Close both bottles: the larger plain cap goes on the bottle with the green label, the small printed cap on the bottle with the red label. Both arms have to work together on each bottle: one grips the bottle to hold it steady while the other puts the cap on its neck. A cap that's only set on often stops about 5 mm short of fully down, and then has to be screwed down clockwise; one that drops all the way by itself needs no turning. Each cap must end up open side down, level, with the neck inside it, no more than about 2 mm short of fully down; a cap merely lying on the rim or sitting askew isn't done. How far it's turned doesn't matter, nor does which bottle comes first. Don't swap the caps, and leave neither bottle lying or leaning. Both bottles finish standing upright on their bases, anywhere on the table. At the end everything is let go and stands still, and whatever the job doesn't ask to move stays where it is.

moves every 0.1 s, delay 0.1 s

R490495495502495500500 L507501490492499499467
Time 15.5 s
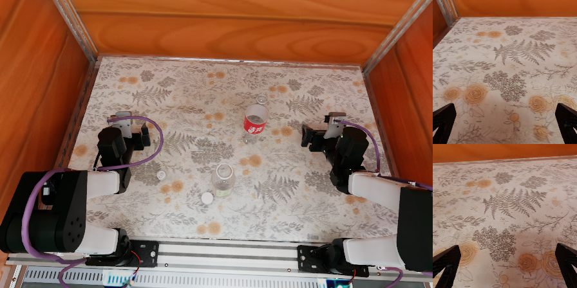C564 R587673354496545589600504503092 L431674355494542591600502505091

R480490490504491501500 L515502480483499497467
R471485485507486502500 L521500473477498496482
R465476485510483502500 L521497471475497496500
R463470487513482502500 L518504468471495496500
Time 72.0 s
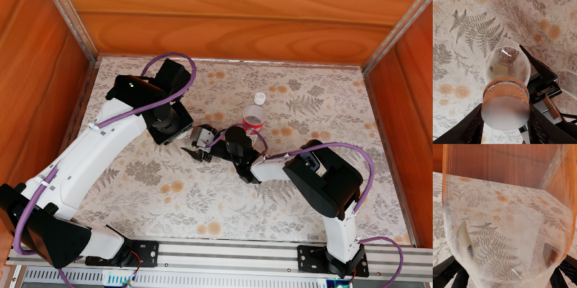C564 R475671340410517540533469589068 L476644332513596526580474554038

R496503480496492497490 L502516503499494499490
R496503481495492497490 L502515503499496500490
R496503480495492498490 L502515503499496500490
R496503480496492498490 L501515503499496500490
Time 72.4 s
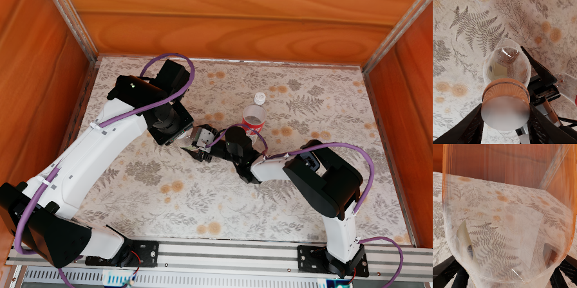C564 R475671340410518540533469589068 L476645332513596526578474557038

R496503480496492498490 L501516503501507503490
R496503480496492498490 L501516502502518506490
R496503480496492498490 L501516502503528509490
R496503480496492497490 L500515500503535511490
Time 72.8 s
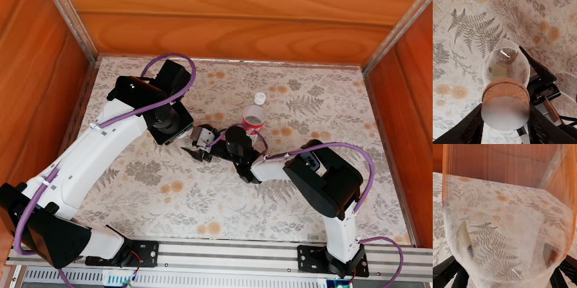C564 R476671340410518540533470589068 L477645333514595527582474551038

R496503481497492497490 L499515500503538513490
R497503482497493498490 L499516500503540513490
R496503482497493498490 L500515500503541513490
R496503482497493498490 L500514499503542513490
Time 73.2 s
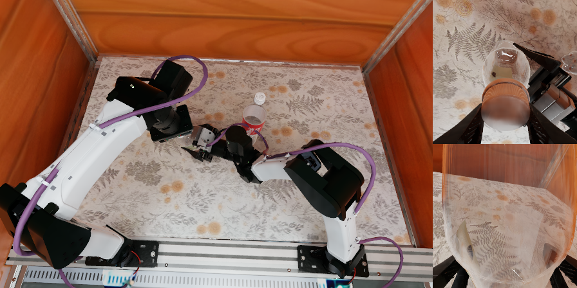C564 R476671340410518540533470590068 L477645332514595527596481520038

R496503482497492498490 L499514499503542514490
R496503482497492498490 L499514499503541514490
R495503482497492498490 L499514500504541514490
R495503482497493498490 L499515500503541513490
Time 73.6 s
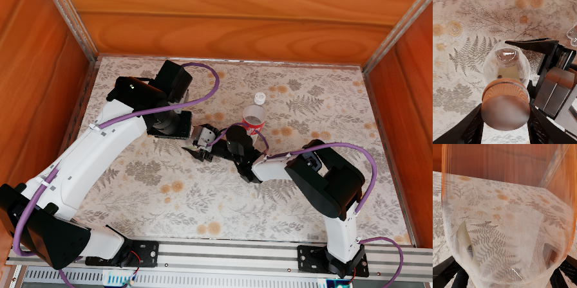C564 R476671340410519539533471590068 L477645332513596526598491482038

R495503482498493498490 L499516501503541513490
R495502483498493499490 L500500500500500500490
R494503482498493499490 L500500500500500500490
R494503482498493499490 L500500500499496499490
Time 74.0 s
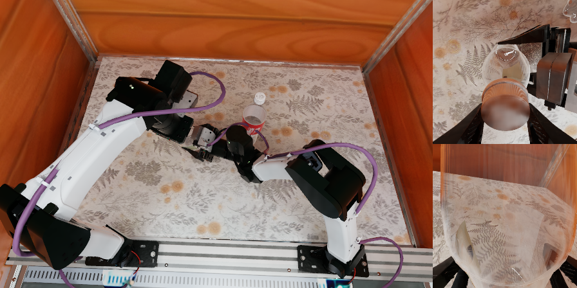C564 R476671340410519539533471590068 L477645332513596526591499458038

R495503483498493499490
R494503483498493499490
R494503483498493499490 L500501500500499500525
R495503483498493499490 L500501500500499500525
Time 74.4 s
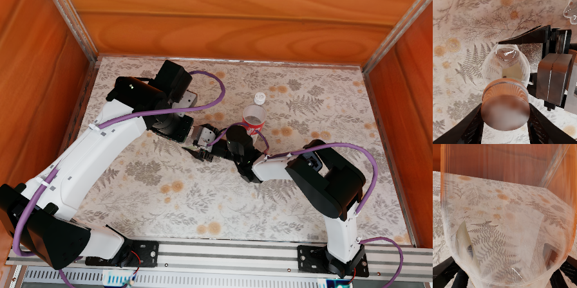C564 R476671340410519539533470590068 L477645332513596526591498459041

R495503483497493499490 L500501500500499500518
R495503483497494499490
R495503484497494499490
R495503484496494499490
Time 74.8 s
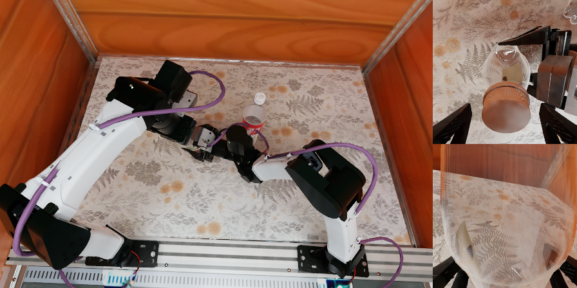C564 R476671340410519538532469590068 L477645332513596526591498459062

R495503484496494499490 L499491498
R495503484496494499490 L497480495498499500500
R497500487491494502490 L494473489
R498497491487494504490 L492472483497500499500
R499497493483494506490 L488483475496500500500
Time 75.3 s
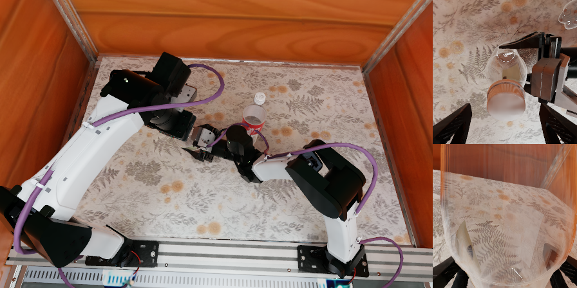C564 R476671340409519538531470590068 L477639332514595527591498460062

R498497493482494507490 L487488472496500500500
R497497493483494507490 L487488473
R495497492486494506490 L490489478
R494497493488494506490 L491492479
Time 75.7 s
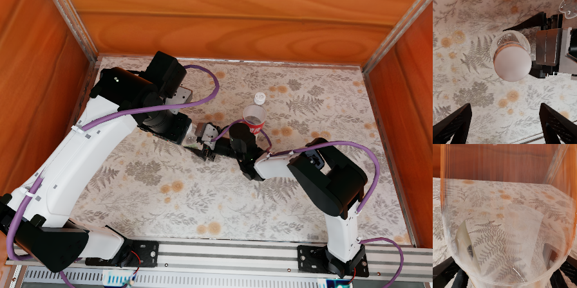C564 R478671341408519535532482593068 L474636327513596524592498460062

R493498493490494506490 L492497481
R493499494491495506490 L492499481
R493499494491495506490 L492498482
R493500494491495506490 L492496482
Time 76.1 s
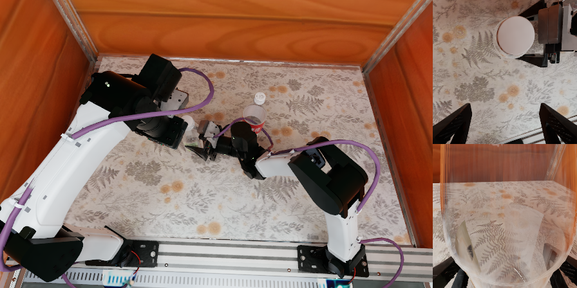C564 R479671341408519534533489594068 L473635324513596524592498460062

R493501495492494505490 L493496482
R492501494493494505490 L493497483
R491501493494494504490 L495498486
R491501492495495504490 L496499489
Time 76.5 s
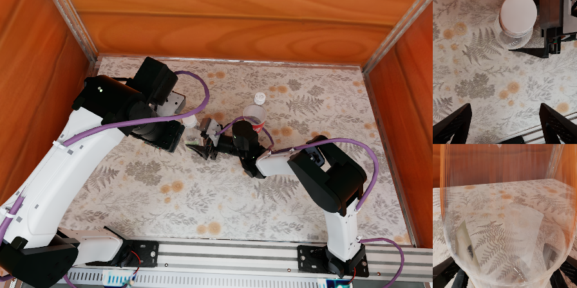C564 R479671342408518534533494594068 L471634322513596524592498460062

R492500493497495503490 L497499490
R492500493497495503490 L497499491
R492500493497495503490 L497499491
R492500492497495503490 L497499491
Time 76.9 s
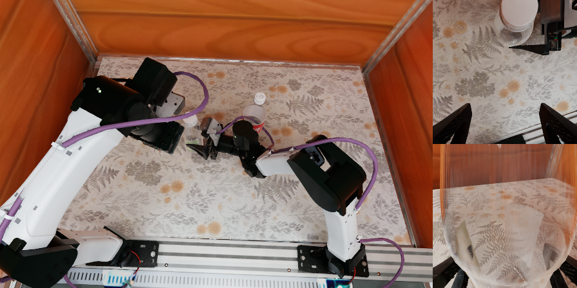C564 R480672342407518533533496594068 L471634321513596524592498460062

R492500492498495503490 L497499491
R492500492498495503490 L497499491
R492500492498495503490 L497499491
R492500492498495502490 L497499491
R491500492498495502490 L498499493
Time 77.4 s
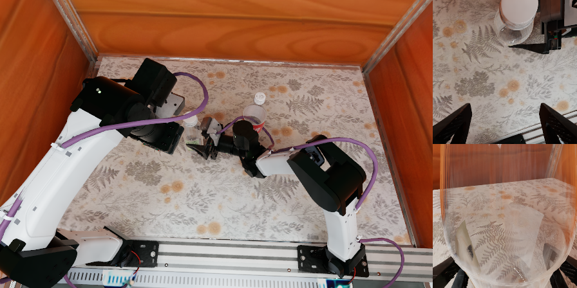C564 R480672342407518533533497594068 L471634321513596524592498460062

R491500492498495502490 L498499496
R492500492498495503490 L499500498
R491499492498495503490
R491500492498495503490
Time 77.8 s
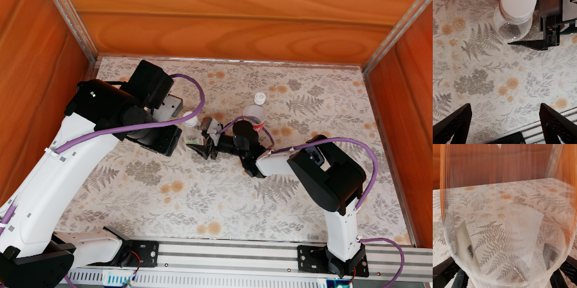C564 R480672343407518533533497594068 L470633319514596524591497460062

R491500492498495502490
R495500495499497501524
R498500498500499500524
R498497499501499501517
R495481501505499506500
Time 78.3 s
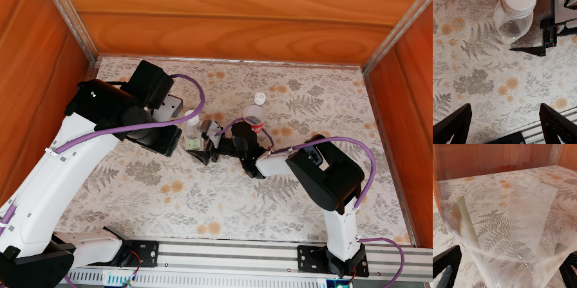C564 R481678341409525532533501594090 L470633319514596523591497460062

R502468500508503509500
R512463497509507509500
R519457494510511510500
R515437500515512513500
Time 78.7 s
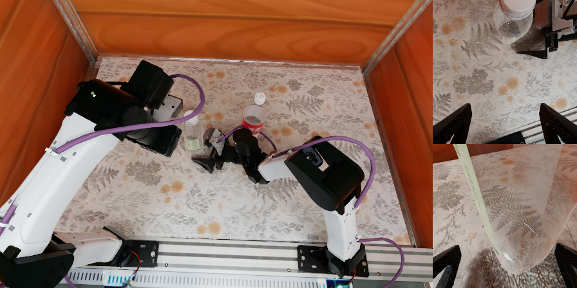C564 R486687336412535532536505593091 L470633319514596523592497460062

R502425508517510517500
R493427514517506518500
R489432513516504518500
R492434506515506517500
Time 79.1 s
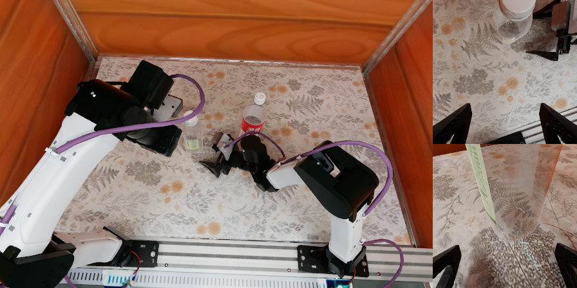C564 R492686335416536540544503590091 L470633319514596523592497460062

R495432502515507517500
R495429500516508517500
R490428505516506518500
R488430509516504519500
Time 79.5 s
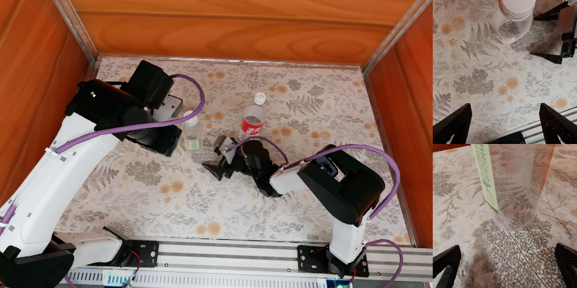C564 R495686333419538545549501587091 L470633319514596523592497460062

R489432508515504518500
R491433505515505518500
R491432503515505518500
R490431503515506518500
